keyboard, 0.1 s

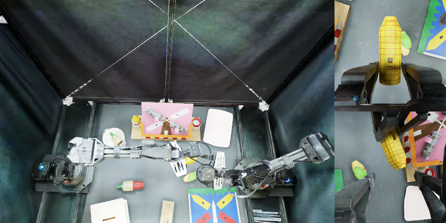R 182 1015 227, -59 70 39, 8 -44 90, 61. L 94 1059 246, 35 94 5, 28 -5 -96, 31. Camera 1244, 2 90 43, 100 -3 0

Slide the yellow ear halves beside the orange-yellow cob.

R> d2 r6 s14 k7 e2 l1 L> d9 f16 w9 q2 j1 x31
